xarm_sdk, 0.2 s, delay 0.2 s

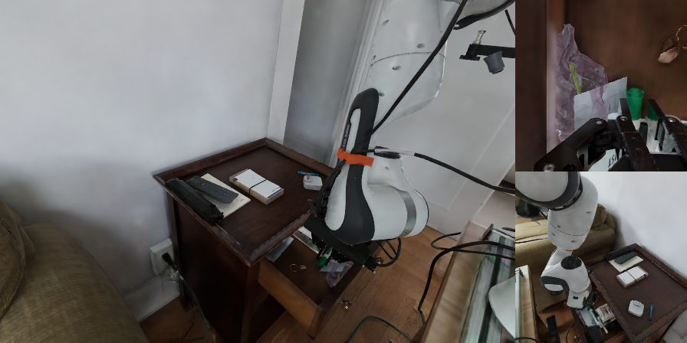R 350 -21 -83, 11 2 -99, 99 8 11, 23. Camera 182 462 451, 58 -63 -52, -70 -71 9
arm.set_servo_cartesian([349.6, -21.4, -83.3, 173.6, -0.4, 94.5])
arm.set_gripper_position(220)

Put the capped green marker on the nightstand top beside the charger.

arm.set_servo_cartesian([349.1, -22.6, -93.4, 174.1, 0.1, 93.8])
arm.set_gripper_position(217)
